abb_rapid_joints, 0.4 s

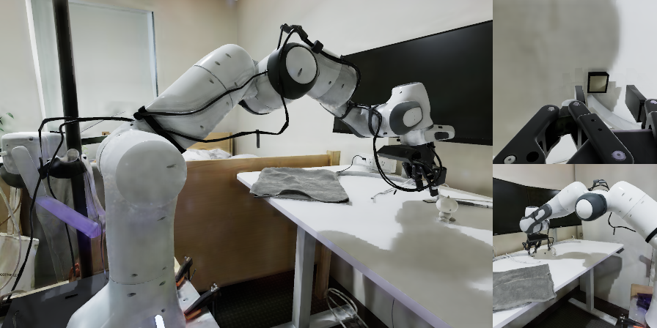R joints 3 47 -17 -67 8 133 15, 833 -133 38, 31 -15 -94, 41 91 -1, 46. Camera -61 -440 261, 53 82 -19, 84 -54 1
MoveAbsJ [3.1,47.5,-16.7,-66.8,8.0,132.6,15.1], vmax, fine, tool0;
g_MoveTo 45.9;

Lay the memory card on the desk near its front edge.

MoveAbsJ [2.0,50.0,-16.2,-64.1,8.8,133.2,14.5], vmax, fine, tool0;
g_MoveTo 47.0;
